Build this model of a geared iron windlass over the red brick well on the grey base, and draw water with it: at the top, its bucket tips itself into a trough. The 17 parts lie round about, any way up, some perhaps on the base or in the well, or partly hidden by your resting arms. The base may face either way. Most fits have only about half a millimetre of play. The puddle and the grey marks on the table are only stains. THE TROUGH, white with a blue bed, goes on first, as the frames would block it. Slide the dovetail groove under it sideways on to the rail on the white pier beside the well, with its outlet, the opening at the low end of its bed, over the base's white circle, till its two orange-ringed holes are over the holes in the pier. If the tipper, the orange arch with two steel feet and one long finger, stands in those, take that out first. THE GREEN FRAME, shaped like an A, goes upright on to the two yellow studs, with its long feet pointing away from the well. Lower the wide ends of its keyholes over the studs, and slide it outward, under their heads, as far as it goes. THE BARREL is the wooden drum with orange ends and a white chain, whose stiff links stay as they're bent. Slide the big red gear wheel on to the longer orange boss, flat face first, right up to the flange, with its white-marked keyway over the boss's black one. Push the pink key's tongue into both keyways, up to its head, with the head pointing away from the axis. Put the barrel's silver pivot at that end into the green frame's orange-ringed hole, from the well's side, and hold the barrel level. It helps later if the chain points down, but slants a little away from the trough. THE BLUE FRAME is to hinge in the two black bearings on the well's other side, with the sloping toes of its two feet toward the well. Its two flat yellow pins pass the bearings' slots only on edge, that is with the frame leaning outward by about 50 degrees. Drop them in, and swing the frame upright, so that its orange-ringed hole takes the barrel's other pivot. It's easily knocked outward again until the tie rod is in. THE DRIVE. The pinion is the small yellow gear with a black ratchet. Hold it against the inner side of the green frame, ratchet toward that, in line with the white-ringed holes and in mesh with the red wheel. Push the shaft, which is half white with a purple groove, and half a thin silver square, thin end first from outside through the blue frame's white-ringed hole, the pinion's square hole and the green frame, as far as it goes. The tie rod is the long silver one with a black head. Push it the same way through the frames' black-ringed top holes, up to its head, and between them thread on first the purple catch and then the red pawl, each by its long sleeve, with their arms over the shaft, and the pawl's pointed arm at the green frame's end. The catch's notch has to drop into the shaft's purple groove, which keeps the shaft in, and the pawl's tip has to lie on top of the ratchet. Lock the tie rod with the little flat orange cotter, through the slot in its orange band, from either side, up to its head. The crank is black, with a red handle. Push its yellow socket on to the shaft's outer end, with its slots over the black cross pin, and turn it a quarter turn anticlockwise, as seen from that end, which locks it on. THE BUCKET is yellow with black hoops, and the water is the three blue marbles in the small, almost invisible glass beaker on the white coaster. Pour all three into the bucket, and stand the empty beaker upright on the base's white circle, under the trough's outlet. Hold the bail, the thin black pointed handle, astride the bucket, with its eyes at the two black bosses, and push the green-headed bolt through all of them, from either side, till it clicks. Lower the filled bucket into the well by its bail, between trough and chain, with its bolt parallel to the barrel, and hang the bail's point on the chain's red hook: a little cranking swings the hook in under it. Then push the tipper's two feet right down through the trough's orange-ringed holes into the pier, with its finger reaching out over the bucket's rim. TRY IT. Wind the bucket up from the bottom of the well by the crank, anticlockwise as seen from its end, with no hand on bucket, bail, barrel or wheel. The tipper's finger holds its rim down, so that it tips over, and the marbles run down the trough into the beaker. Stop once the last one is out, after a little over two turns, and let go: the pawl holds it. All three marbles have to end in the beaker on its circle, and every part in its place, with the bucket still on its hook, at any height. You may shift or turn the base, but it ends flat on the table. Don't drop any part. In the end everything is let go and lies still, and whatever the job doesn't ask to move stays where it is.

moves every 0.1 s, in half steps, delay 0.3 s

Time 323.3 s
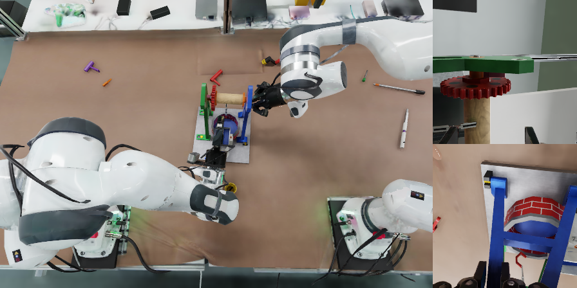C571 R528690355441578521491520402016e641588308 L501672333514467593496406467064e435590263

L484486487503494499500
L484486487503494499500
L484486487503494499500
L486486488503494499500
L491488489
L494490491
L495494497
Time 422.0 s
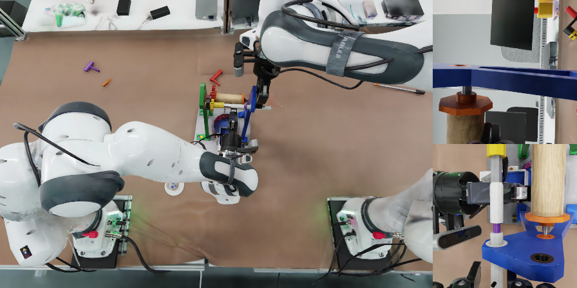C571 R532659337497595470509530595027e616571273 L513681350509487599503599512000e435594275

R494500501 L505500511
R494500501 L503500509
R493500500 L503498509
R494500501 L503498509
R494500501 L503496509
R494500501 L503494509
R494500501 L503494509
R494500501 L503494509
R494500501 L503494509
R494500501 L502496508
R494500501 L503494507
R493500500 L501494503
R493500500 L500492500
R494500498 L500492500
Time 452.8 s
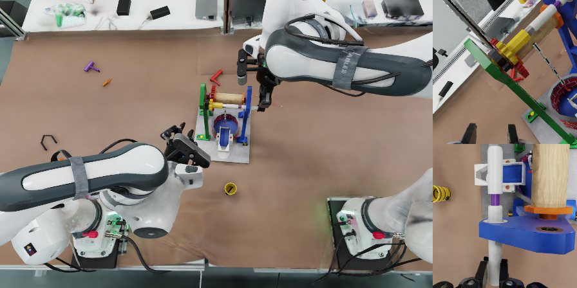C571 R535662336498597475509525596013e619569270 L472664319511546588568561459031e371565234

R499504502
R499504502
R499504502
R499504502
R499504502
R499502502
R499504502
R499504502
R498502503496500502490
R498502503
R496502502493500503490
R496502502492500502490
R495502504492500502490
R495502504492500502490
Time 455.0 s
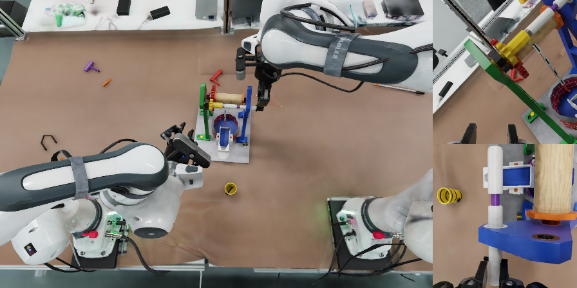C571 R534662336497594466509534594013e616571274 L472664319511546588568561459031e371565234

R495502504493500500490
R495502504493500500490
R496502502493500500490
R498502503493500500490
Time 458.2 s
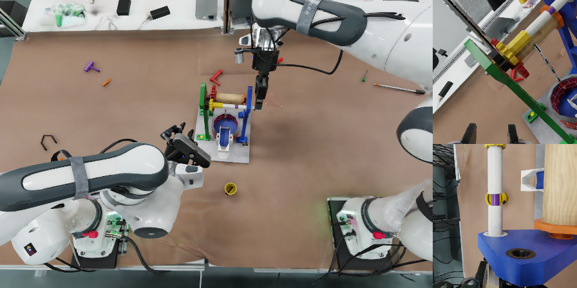C571 R532663336494573432507569572013e604584291 L472664319511546588568561459031e371565234

R502502504490500501490
R499502504
R499502504
R499502504
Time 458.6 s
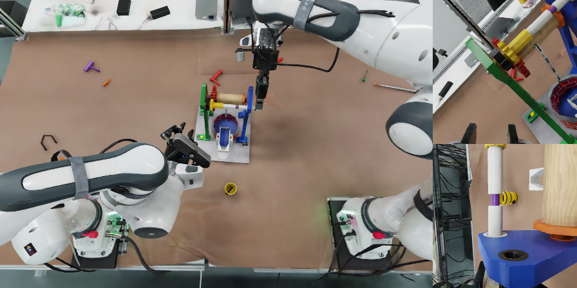C571 R533663336493566426506575566013e603587294 L472664319511546588568561459031e371565234

R501502503
R502502504
R502502504
R502502504
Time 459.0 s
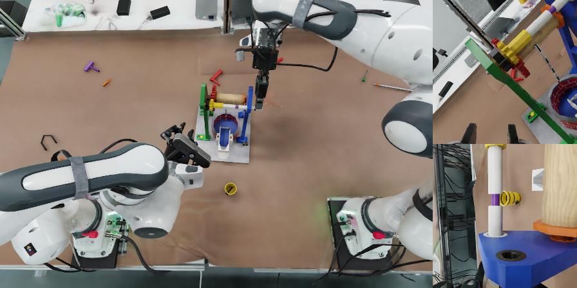C571 R533663336493565424506576565013e602589296 L472664319511546588568561459031e371565234

R502502504
R502502504
R502502504
R502502504
R502502504
R502502504
R502502504
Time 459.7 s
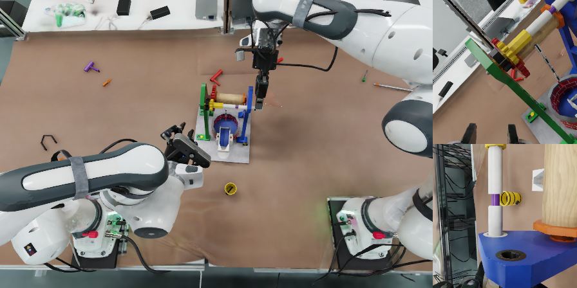C571 R533663336493565424506576564013e603589296 L472664319511546588568561459031e371565234

R502502504
R501502503
R501502503
hold
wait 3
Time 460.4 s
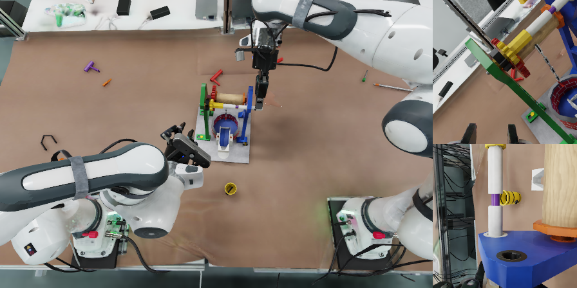C571 R533663336493565425505576565013e602589296 L472664319511546588568561459031e371565234

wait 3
R502502501501502498518
R502502501501502498518
R502502501501502498518
R501500498500502500510
R504494498
R507490497
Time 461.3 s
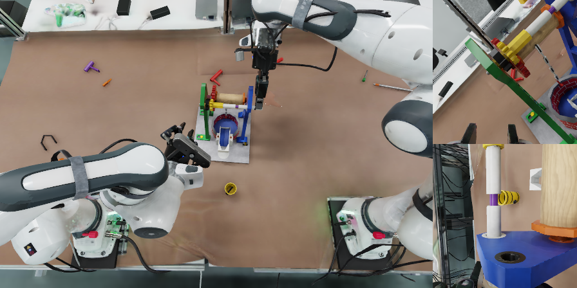C571 R532663336493566425506575566026e602589296 L472664319511546588568561459031e371565234

R507488497
R507488497
R507488497
R507488497
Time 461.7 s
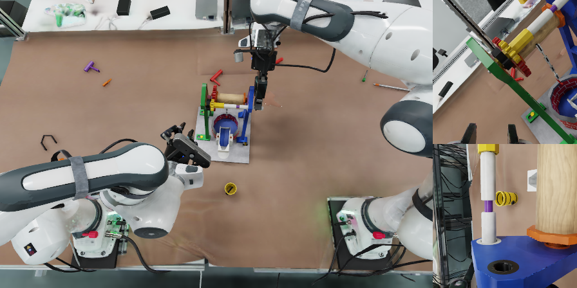C571 R532664336493566425506575566031e602589296 L472664319511546588568561459031e371565234

R507488497
R507488497
R507488497
R507488497
R505490496
R503492495
R502494494
R502498494
R502498494
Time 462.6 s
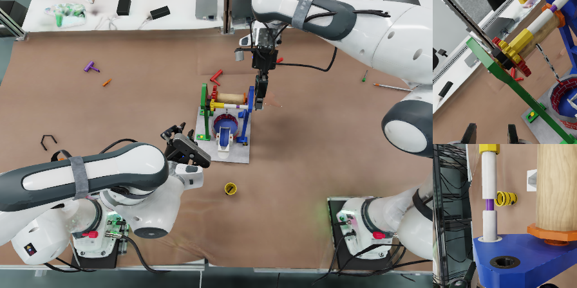C571 R532663337493566426506575566031e602589296 L472664319511546588568561459031e371565234

R502498494
R502498494
R502498494
R502498494
R502498494
R501498496
R501498496
R501498496
R501498496
R499498497
R499498497
R499498497
R499498497
R502498497
R505498496500498500500
R508498496502496501500
R511498495
R509500497509496501500
R508502498517496499500
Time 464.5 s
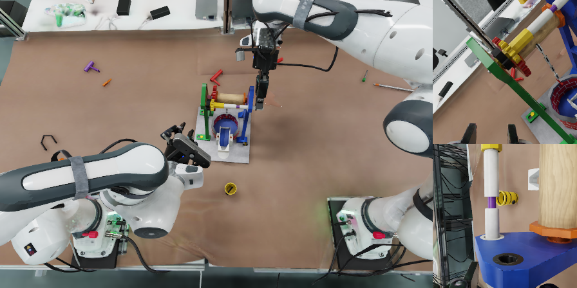C571 R533663336493566425507575566031e603588296 L472664319511546588568561459031e371565234

R506504499524496499500
R501506498530496498500
R502506497532496500500
R502506497530496498500
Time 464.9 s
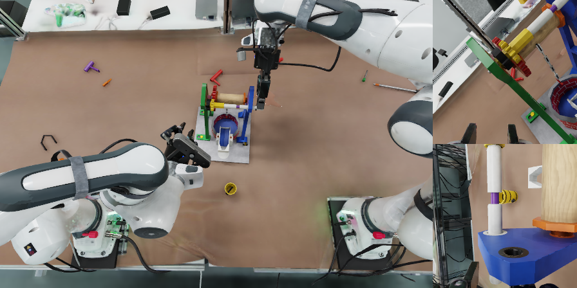C571 R534663336493568427507573568031e604586294 L472664319511546588568561459031e371565234

R504508498530498498500
R504508501530500498500
R503508502531500497500
R503506499531500497500
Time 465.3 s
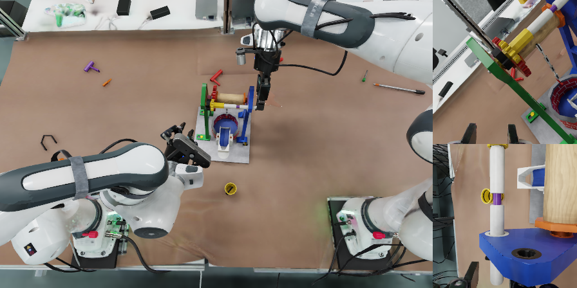C571 R534662336495577437506564577031e606581288 L472664319511546588568561459031e371565234

R502506501531500497500
R502504501530500498500
R502504501530500498500
R501504503530500498500
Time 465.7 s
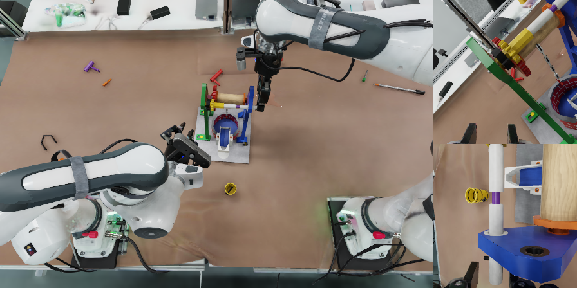C571 R534663336496585448507552585031e610577282 L472664319511546588568561459031e371565234

R501504503530498498500
R501502503531498497500
R499502502531498497500
R497500501530500498500
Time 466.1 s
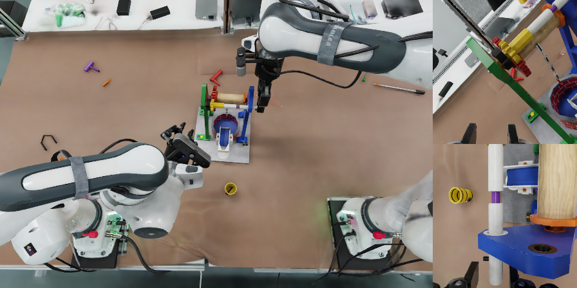C571 R534663336497591459508541591031e614573276 L472664319511546588568561459031e371565234

R496500502530500498500
R496500502530498498500
R498498503530498498500
R496498502530498498500
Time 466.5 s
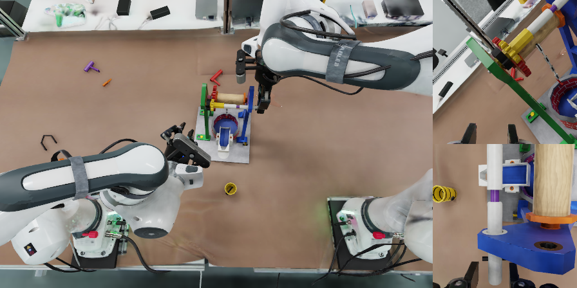C571 R534664336498596472508528596031e617570272 L472664319511546588568561459031e371565234

R496498502532498500500
R493496503532498500500
R494496501523498501500
R494494501515498503500
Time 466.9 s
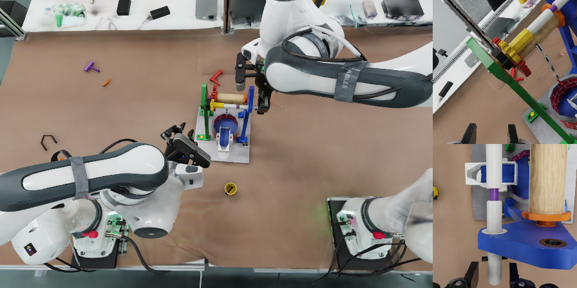C571 R535664336500599485509515598031e621569268 L472664319511546588568561459031e371565234

R494494506509498501500
R493494510506498502500
R492494512506498502500
R491496511506498502500
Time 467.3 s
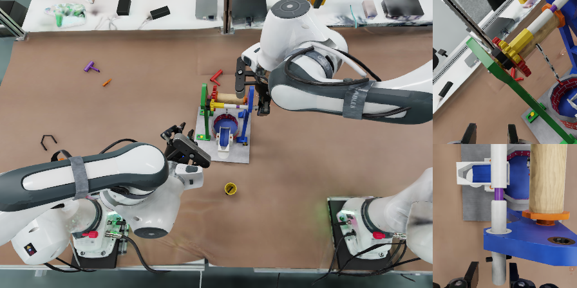C571 R535664335501600493509507599031e624567265 L472664319511546588568561459031e371565234

R491494511506498502500
R492494512506498502500
R491494511506498502500
R491496511506498502500
R492494512506498502500
R492494512506498502500
R491494511506498502500
R491494511506498502500
R492494512506498502500
R491494511506498502500
R491494511506498502500
R492494512506498502500
R492494512506498502500
R491494511506498502500
R491494511506498502500
R491494511506498502500
R492494512506498502500
R491494511506498502500
R492496509
R494496508
R494496508
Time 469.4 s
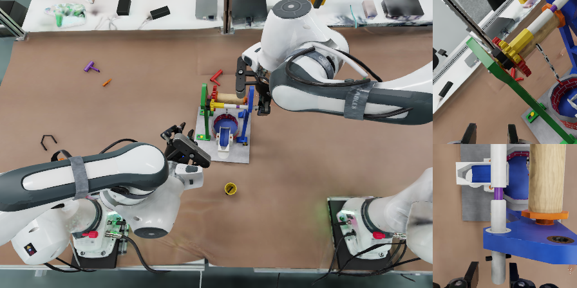C571 R535664335500600494508506599031e625567265 L472664319511546588568561459031e371565234

R496496507
R494496508
R493494510
R493494510
R492494512
R492494512
R492494512
R492494512
R492494512
R493494510
R494494506
R495496504
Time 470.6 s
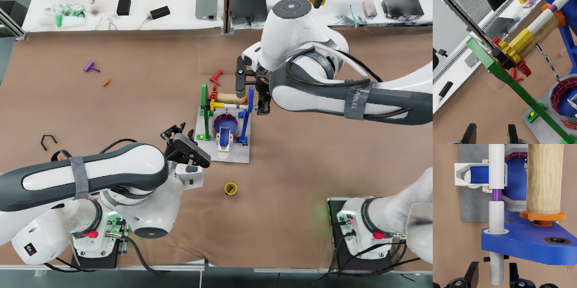C571 R535664336500600495508505600031e625567265 L472664319511546588568561459031e371565234

R496498502
hold
hold
hold
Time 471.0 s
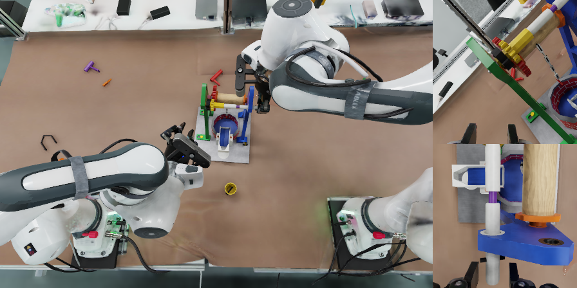C571 R534663337500600496508504600031e625567265 L472664319511546588568561459031e371565234

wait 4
R500502500501500498468
R500502500501500498468
R498502499500500500469
R500502500498502499485
R499502502498502499486
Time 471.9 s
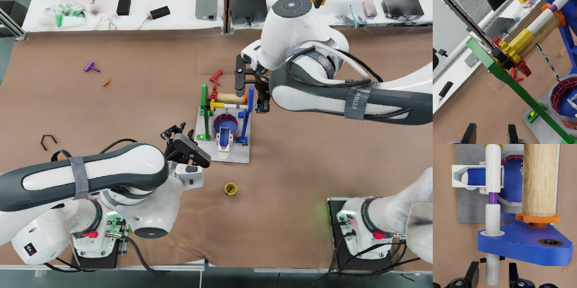C571 R534663337500600496507504600022e624567265 L472664319511546588568561459031e371565234

R499502502498502499486
hold
hold
hold
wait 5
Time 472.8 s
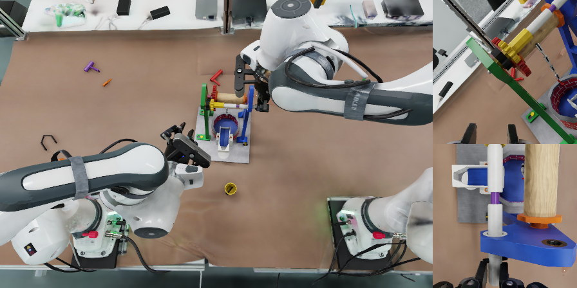C571 R534663337500600497507503600013e624567265 L472664319511546588568561459031e371565234

hold
hold
R500504500492500502490
R501504498483500503490
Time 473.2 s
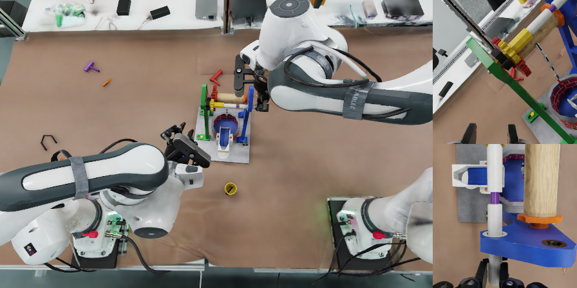C571 R534663337501600496508504600013e624567265 L472664319511546588568561459031e371565234

R501504498478500504490
R503504502473498504490
R504504501472496503490
R503504499471496504490
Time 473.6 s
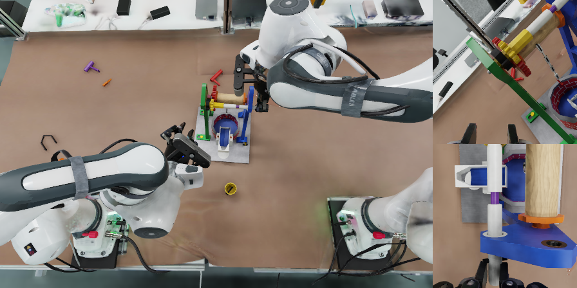C571 R534663336500600492509508599013e623568266 L472664319511546588568561459031e371565234

R503504499471496504490
R501504498471496504490
R501504498471496504490
R500504500471496504490
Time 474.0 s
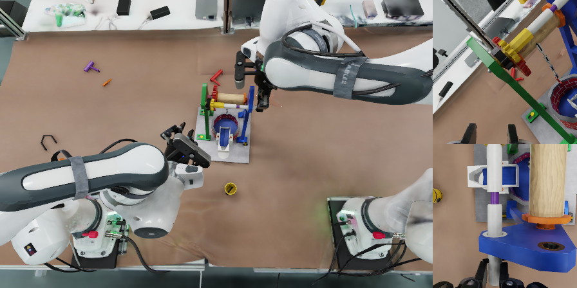C571 R534663336499598481509519598013e620569269 L472664319511546588568561459031e371565234

R500504500471496504490
R500504500471496504490
R500504500472496505490
R500504500471496507490
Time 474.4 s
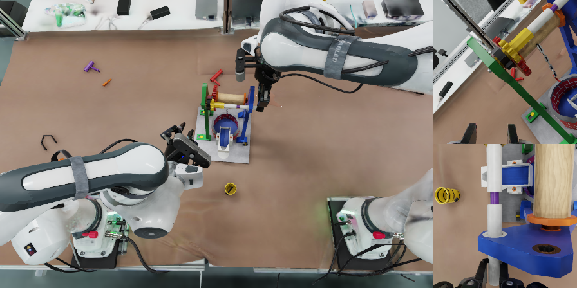C571 R534663336498594466509534594013e615572274 L472664319511546588568561459031e371565234

R500504500469496506490
R500504500469496506490
R498504499469496506490
R497504501471496507490
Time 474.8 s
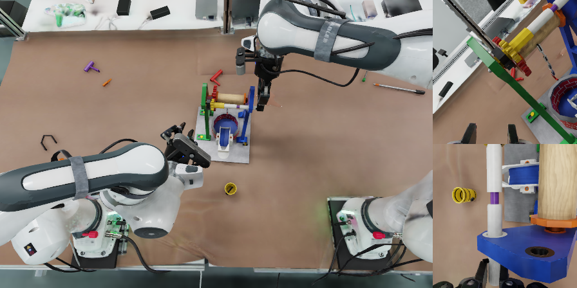C571 R534663336497588454509547588013e611575279 L472664319511546588568561459031e371565234

R498504499471496507490
R498504499471498507490
R498504499471498507490
R497504501471498507490
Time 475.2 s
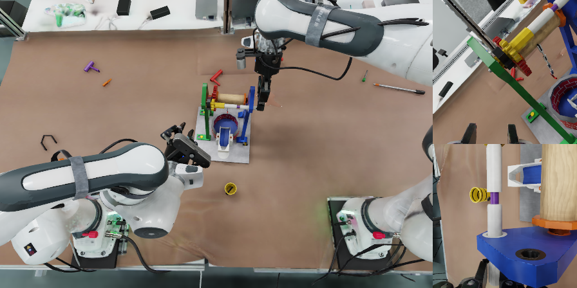C571 R534663335496581441508559580013e608579285 L472664319511546588568561459031e371565234

R497504501474496507490
R497504501474496507490
R496504502477496506490
R497504501477498506490
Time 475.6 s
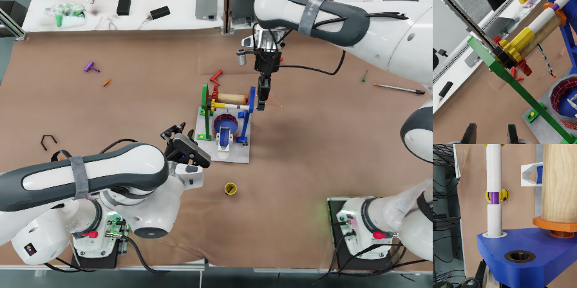C571 R534663335494572431508570571013e605584291 L472664319511546588568561459031e371565234

R497504501476498508490
R497504501476498508490
R497504501481498507490
R496504502489498505490
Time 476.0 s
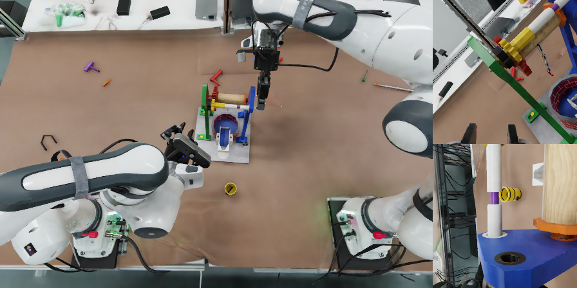C571 R534663335494564424507577564013e603588296 L472664319511546588568561459031e371565234

R494504501495498504490
R496504499
R496504499
R498504499
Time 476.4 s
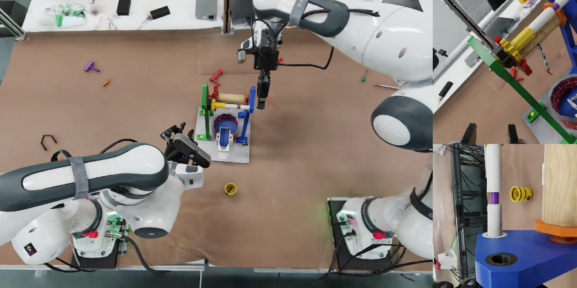C571 R535663335494556418506583556013e601593300 L472664319511546588568561459031e371565234

R498504499
R498504499
R498504499
R498504499
R498504499
R498504499
R498504499
R498504499
